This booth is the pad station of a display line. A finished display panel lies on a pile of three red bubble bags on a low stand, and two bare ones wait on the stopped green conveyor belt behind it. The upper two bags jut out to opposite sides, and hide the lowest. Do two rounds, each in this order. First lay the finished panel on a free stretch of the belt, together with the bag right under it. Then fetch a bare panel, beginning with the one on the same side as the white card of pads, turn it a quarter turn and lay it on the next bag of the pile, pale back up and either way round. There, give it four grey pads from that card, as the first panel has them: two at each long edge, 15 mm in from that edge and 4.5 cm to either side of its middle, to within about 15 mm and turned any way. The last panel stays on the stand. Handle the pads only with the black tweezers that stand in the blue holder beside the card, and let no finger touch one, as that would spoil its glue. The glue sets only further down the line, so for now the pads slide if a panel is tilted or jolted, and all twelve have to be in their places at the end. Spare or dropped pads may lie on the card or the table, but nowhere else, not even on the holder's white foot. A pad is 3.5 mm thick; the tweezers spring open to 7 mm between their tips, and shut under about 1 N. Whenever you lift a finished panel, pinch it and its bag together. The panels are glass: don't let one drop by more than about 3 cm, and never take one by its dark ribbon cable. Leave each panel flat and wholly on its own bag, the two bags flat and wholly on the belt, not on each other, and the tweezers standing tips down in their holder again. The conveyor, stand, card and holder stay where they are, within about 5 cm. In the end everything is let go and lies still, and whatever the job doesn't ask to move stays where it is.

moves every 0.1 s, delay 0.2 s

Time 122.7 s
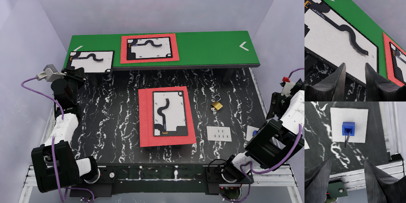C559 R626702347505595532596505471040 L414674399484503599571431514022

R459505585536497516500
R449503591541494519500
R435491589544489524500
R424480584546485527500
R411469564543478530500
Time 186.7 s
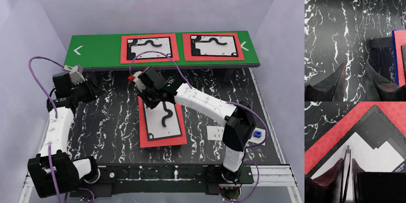C559 R491700365453581535561501579009 L438690380536555575584446499022

R502501499500499499512
hold
hold
R499500502
R499500503
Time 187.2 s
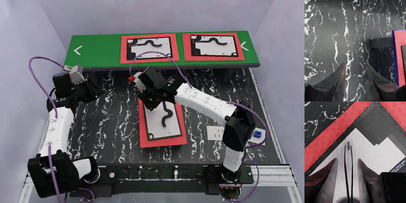C559 R492701364455583534561501579023 L438690380536555575584446499022

R499501503
R498500503
R498500503
R498500503
R498500503
R498500503
R498500503
R498500503
R498500503502500501486
R498500503502500502486
R498500503502500502489
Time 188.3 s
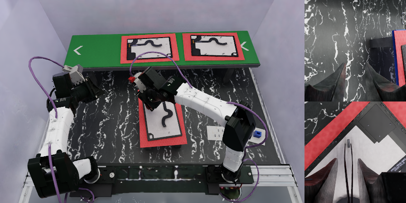C559 R492701364456583533561501579022 L438690380536555575584446499022

R498500503
R498500503
R498500503
R498500504
R498500503
R498500503
R498500503
R498500503
R498500503
R498500503
R498500503
R498500503
R498500503502499501514
R498500503502499501514
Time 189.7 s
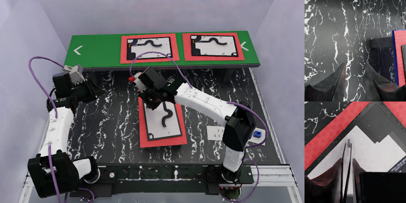C559 R492701364455583533561501579010 L438690380536555575584446499022

R498500503502499501511
R498500504
R498500503
R498500503
R498500503
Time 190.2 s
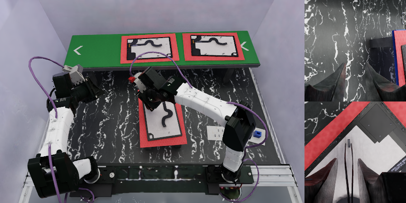C559 R492701364455583533561501579024 L438690380536555575584446499022

R498500503
R498500503
R498500503
R498500503
R498500503
R498500503
R499500503
R498500503
R498500503502500501486
R498500503501500501486
R499500503501500501489
R499500503
R499500503
R499500502
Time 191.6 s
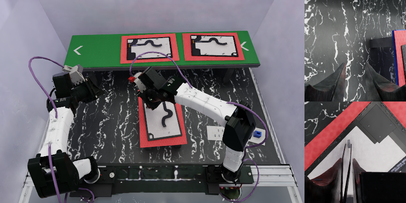C559 R492701364455583533561501579010 L438690380536555575584446499022

R498500502
R498500502
R499500503
R499500503
R499500503
R498500502
R498500502
R498500502
R499500503
R499500503502500501512
R499500503502499501512
R499500502502499500510
hold
R502501500
